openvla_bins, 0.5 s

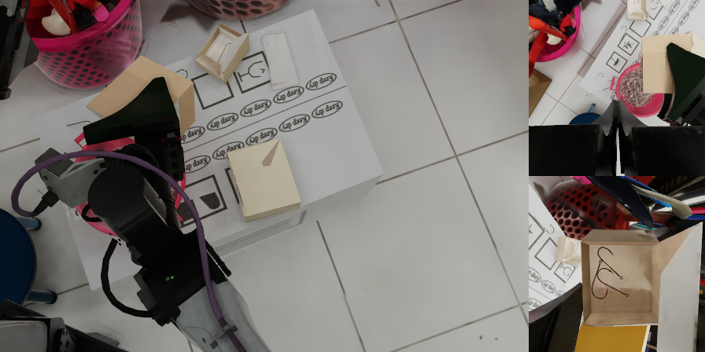R -129 -81 793, -28 -80 54, 5 -57 -82, 73. L -235 -126 655, 36 -37 86, 84 52 -13, 0. Camera 966, 0 -22 -98

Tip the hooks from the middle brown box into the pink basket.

107 147 124 174 147 91 201 128 128 128 128 128 128 0
